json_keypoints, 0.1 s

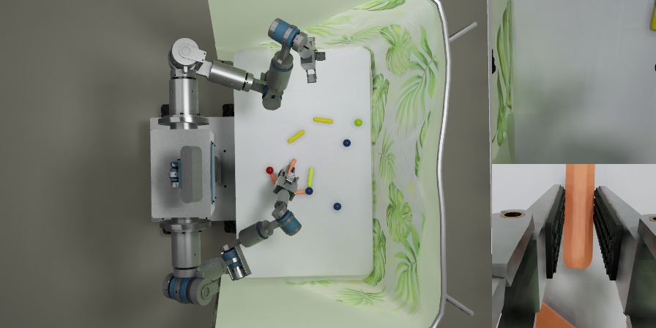R 399 1 59, 22 41 -88, 88 -47 0, 18. L 458 385 333, 28 2 -96, 2 -100 -2, 92. Camera 163 26 1991, 2 0 -100, 100 -2 2
{"right": {"points": [372.2, -48.4, 165.3, 382.5, 10.1, 59.3, 415.8, -7.6, 59.5]}, "left": {"points": [424.3, 382.2, 448.5, 459.4, 328.4, 332.6, 457.2, 440.8, 334.3]}}

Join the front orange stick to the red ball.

{"right": {"points": [372.4, -49.0, 169.8, 386.4, 9.0, 64.5, 413.4, -5.3, 64.7]}, "left": {"points": [424.4, 382.1, 448.6, 459.5, 328.5, 332.6, 457.3, 440.9, 334.5]}}
